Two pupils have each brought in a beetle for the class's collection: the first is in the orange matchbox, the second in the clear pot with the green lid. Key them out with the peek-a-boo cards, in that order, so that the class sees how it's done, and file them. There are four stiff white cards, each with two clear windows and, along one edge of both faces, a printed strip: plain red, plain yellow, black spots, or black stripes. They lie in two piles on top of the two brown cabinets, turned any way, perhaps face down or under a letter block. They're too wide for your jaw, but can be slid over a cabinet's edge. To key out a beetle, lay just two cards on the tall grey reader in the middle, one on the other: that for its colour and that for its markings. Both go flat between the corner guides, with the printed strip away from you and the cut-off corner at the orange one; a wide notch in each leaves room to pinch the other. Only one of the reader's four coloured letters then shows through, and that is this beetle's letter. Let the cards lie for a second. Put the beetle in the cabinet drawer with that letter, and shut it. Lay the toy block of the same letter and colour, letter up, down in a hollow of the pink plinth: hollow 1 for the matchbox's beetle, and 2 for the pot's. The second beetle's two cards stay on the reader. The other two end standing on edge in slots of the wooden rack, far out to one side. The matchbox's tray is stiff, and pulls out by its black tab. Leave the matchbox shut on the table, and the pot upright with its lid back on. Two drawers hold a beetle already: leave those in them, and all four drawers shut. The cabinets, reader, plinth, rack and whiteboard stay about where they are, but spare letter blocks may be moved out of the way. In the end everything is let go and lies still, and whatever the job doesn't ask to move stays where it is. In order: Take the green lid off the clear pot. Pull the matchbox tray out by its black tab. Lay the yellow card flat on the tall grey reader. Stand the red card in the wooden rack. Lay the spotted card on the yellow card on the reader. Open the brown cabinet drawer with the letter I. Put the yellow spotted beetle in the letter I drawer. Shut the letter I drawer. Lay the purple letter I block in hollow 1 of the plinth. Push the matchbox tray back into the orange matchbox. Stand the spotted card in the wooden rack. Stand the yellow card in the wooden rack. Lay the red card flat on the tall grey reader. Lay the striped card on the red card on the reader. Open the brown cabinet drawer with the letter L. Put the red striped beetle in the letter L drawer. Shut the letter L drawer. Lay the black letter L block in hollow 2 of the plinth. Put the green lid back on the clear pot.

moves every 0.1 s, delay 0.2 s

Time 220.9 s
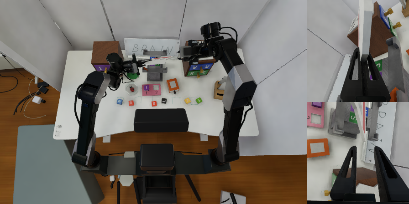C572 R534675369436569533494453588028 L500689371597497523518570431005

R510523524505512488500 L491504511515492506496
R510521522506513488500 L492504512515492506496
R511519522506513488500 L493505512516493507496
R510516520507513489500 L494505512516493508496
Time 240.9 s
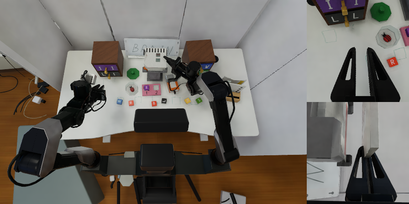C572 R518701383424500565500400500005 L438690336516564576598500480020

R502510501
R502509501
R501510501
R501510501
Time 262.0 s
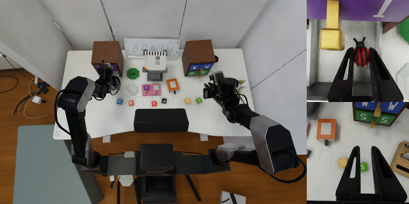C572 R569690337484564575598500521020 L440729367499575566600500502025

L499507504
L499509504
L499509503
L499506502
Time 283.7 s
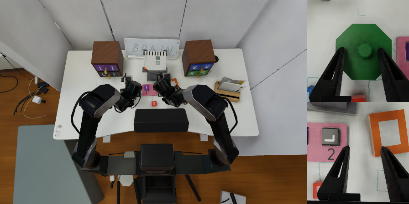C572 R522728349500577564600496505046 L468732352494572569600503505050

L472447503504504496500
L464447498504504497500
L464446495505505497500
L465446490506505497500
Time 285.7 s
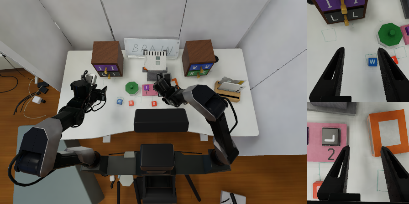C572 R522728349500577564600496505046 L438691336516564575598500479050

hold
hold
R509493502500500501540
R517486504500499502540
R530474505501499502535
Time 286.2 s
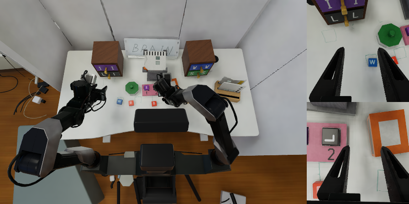C572 R522728349499577564600496506054 L438691336516564575598500479050

R536466505501498503516
R540462502502498504505
R541461500504499504500
R541462495505498503500
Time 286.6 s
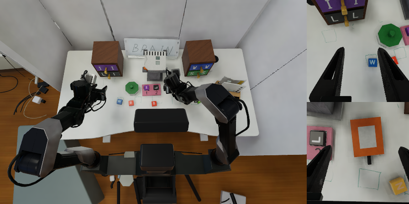C572 R534719351495578563600499509096 L438690336516564575598500479050

R541462492505498503500
R541463487506498503500
R540464485507497502500
R539466480508497501500
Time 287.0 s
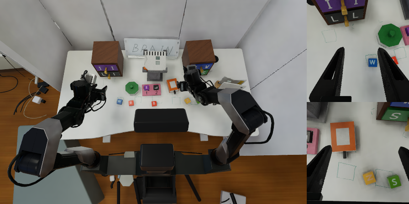C572 R549707349490575566599502514096 L438690336516564575598500479050

R539466477509497501500
R527475480507498501500
R516484487505500501500
R508492492503499500500
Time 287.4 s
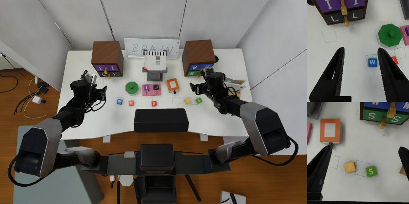C572 R564695342485568571598501519096 L438690336516564575598500479050

R507495494
R506496494501500500500
R506496495502499500500
R506497494
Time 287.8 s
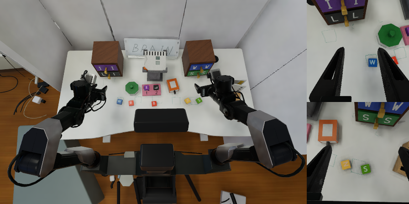C572 R567691339484565574598501520096 L438690336516564575598500479050

R505498494
R503498497
R501500498
R501501499
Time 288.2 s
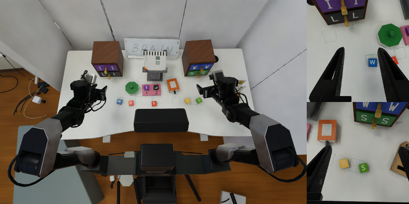C572 R569690337483564575598501521096 L438690336516564575598500479050

hold
hold
hold
hold
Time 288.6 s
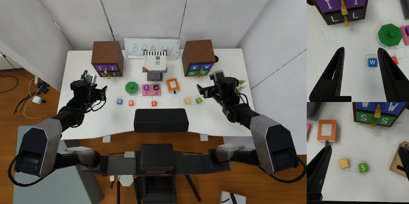C572 R569690337483564575598501521096 L438690336516564575598500479050

hold
hold
hold
hold
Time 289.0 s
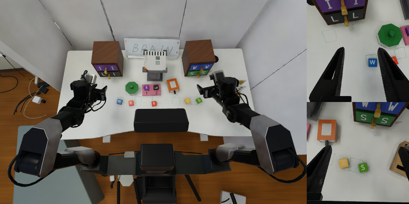C572 R569690337483564575598501521096 L438690336516564575598500479050

hold
hold
hold
hold
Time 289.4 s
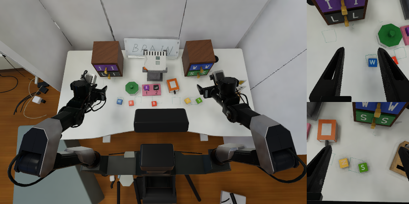C572 R569690337483564575598501521096 L438690336516564575598500479050

done
